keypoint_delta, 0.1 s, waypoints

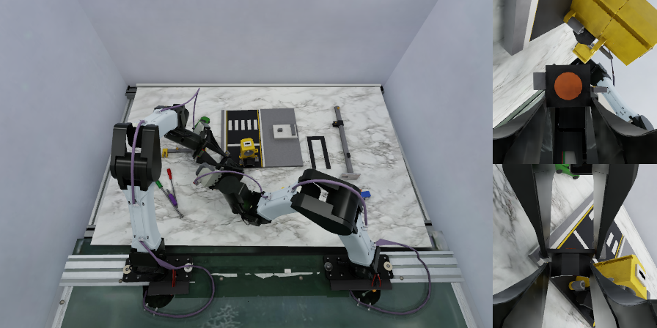R -67 766 432, -41 19 89, 54 -73 41, 38. L -89 759 448, 82 56 -13, 55 -72 42, 43. Camera 840, 0 87 49, 100 0 0

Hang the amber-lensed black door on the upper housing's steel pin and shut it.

R501498500520472515479528485 L500499501508491503492510493
